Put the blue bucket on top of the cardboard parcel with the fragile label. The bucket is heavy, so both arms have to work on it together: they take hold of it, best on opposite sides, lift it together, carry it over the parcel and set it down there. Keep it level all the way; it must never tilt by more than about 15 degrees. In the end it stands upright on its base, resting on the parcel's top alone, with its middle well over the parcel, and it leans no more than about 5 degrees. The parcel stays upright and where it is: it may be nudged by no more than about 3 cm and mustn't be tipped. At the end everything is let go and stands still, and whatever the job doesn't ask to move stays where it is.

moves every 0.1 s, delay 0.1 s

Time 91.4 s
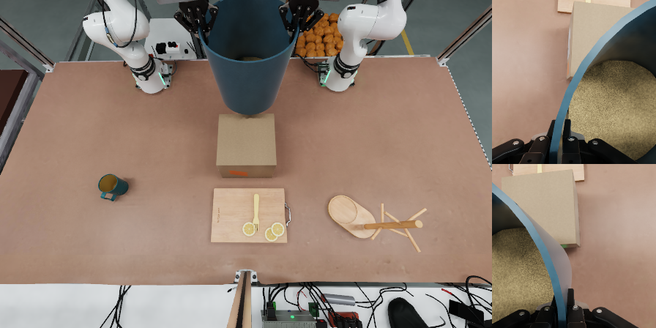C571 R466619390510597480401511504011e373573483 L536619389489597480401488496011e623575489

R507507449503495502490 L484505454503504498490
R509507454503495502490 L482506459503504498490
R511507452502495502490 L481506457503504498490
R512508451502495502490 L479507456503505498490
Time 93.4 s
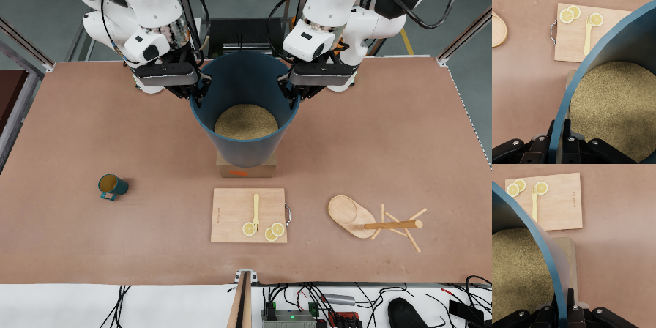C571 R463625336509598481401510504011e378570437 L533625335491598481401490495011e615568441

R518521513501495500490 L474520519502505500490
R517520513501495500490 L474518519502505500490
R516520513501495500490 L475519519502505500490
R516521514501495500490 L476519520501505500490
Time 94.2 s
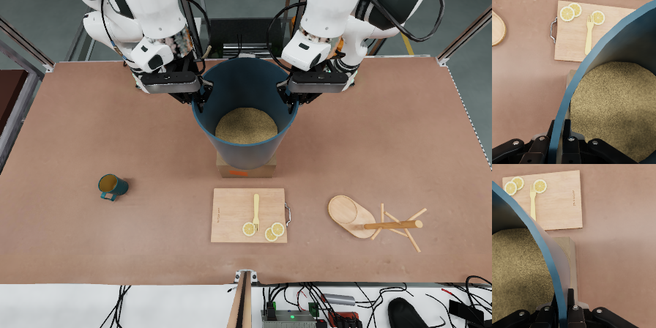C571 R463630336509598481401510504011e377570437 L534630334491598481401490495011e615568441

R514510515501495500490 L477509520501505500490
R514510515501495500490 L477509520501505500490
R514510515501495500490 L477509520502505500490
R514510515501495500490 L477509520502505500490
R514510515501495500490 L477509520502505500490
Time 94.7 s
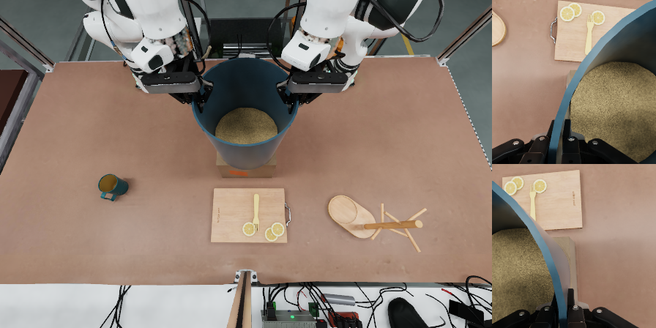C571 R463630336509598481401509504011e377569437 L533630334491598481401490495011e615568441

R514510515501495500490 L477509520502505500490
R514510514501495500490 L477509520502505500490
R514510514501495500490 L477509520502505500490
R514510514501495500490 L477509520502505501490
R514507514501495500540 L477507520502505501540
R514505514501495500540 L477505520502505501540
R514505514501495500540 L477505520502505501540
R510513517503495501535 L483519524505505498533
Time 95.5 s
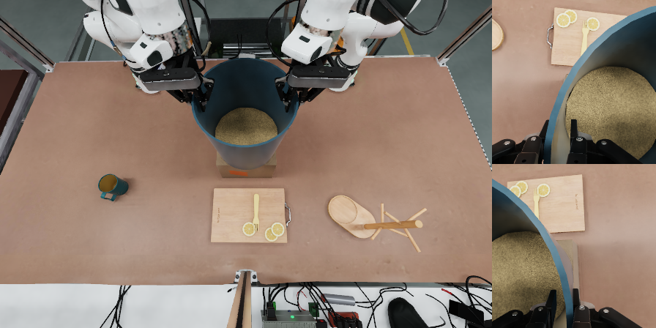C571 R465626335510597478401511503027e378569438 L532624333489597477401488496030e615568442

R505517517506496502522 L488527526508504497520
R502516516509496503510 L492530524511504496508
R499501514510496503500 L496516523512504496500
R497487514510496503500 L499502523513504495500
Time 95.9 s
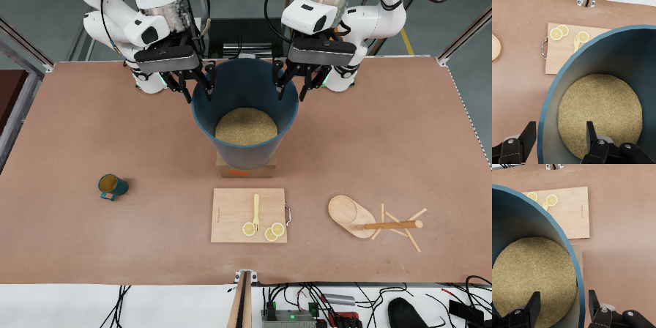C571 R466618336512596474401513502056e378569441 L529614334487595471401485498057e614568445

R492480513510496503500 L505494522513504495500
R488480511510496503500 L509493519513504495500
R483491508510495503500 L514503516513504495500
R480501506511495503500 L517513514513505495500
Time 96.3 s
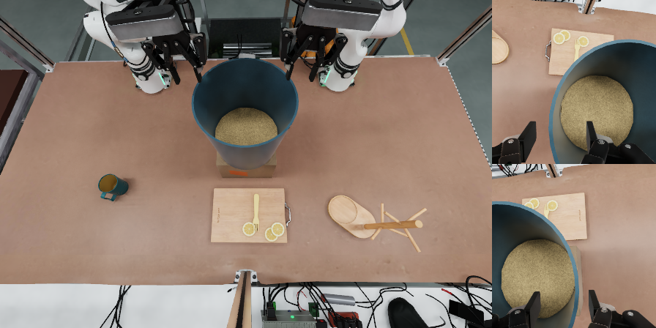C571 R462600338511596473401513504056e378569441 L533598336487595471401485496057e615568444

R486518504511494503500 L510530512514506495500
R494530505511494503500 L502542512514507495500
R501537507511494503500 L495550513514507495500
R504541508512494503500 L491553514514507496500
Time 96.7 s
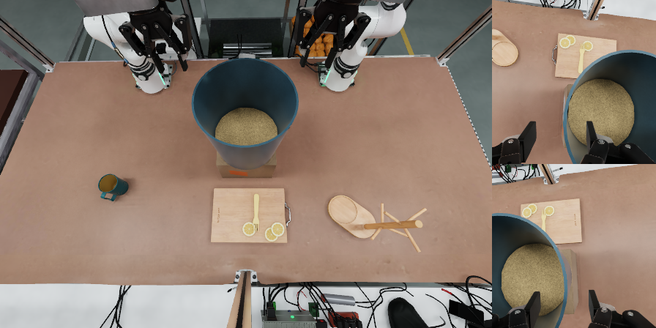C571 R457592337511596472401513504056e377569440 L538590336488595470401486496057e615568444

R505541508512494503500 L491554514514507496500
R505541508511494503500 L491554514514507496500
R508537505510495501500 L489548511512506497500
R508528503507496500500 L489534507509504499500
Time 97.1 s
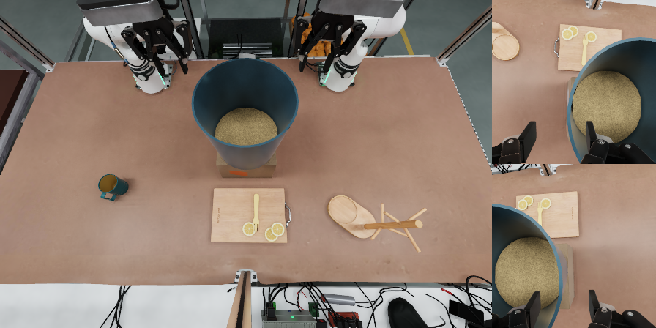C571 R456597339509597478401510502056e377569439 L539596338490597477401489498057e615568443

R507515502504498500500 L492517505505502500500
R504503502 L496503503
R502496502 L500495502
R501494501 L501493502
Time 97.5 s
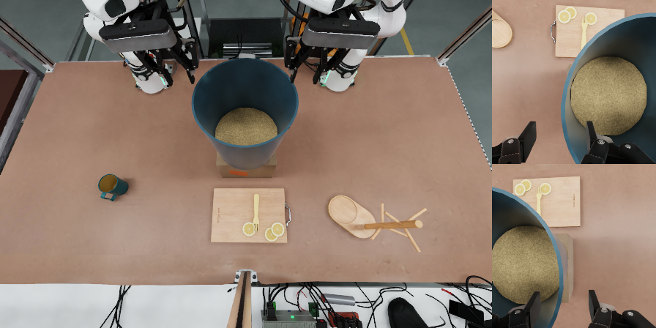C571 R458604339510598484400510500056e377570436 L536605339490598484401490500057e615569440

R499494501 L502493501
R498495500 L503495501
R497496500 L503497501
R497498500 L503499500
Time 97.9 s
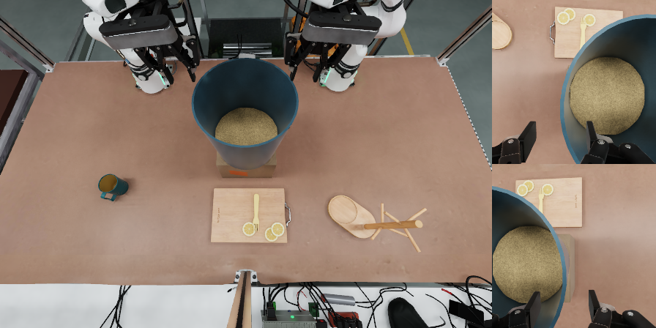C571 R459603339510598483401510499056e377570436 L536603339489598483401489500057e615569440

R497499500 L503500500
R497500500 L502501499
R497501500 L502501499
R497501499 L502501499
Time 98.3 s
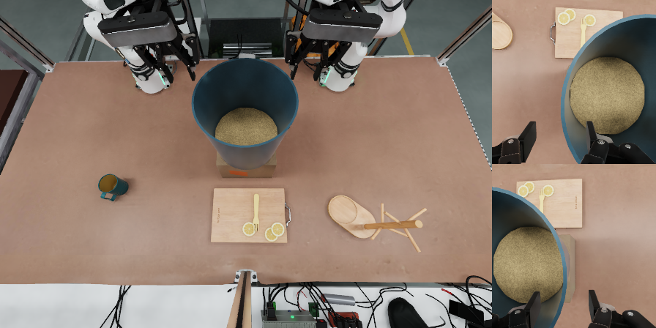C571 R459602339510598483401510499056e377570436 L536603340490598483401490500057e615568441

R497502499 L502501499
R497502499
R497502500
R498502500
R498501500
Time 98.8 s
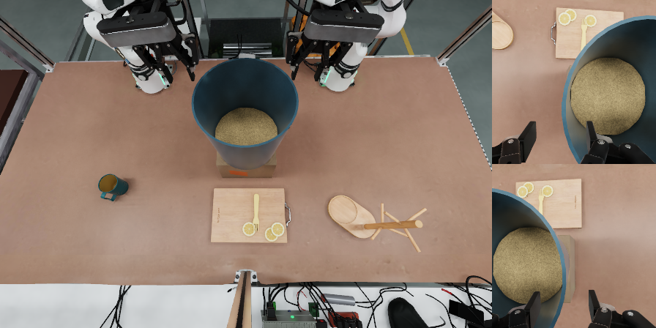C571 R458602339510598483401510500056e377570436 L536603339490598483401490500057e615568441

hold
hold
hold
hold
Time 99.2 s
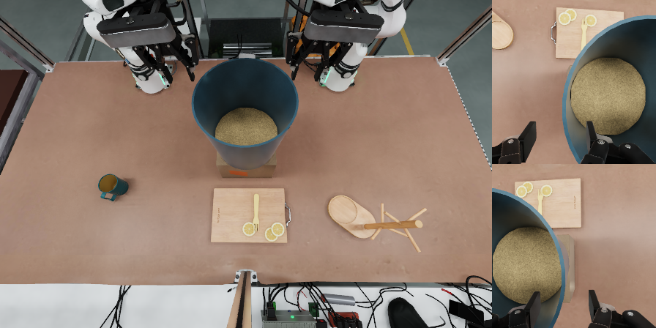C571 R458603339510598483401510500056e377570437 L536603339490598483401490500057e615568441

hold
hold
hold
hold
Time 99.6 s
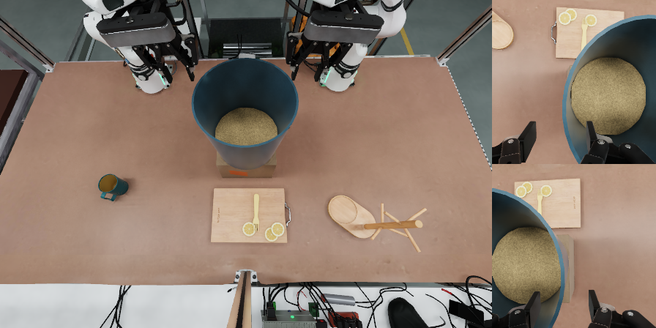C571 R458602339510598483400510500056e377570437 L536603339490598483401490500057e615568441

hold
hold
hold
hold
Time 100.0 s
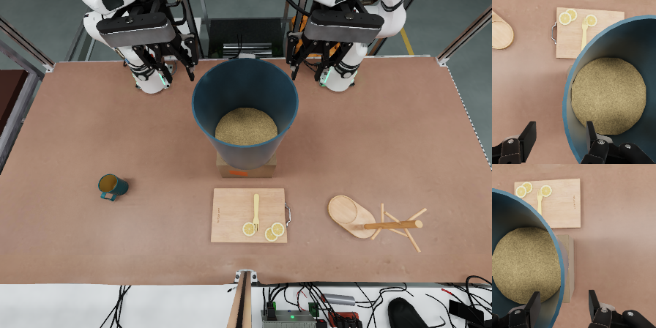C571 R458602339510598483400510500056e377570437 L536603340490598483401490500057e615568441

done
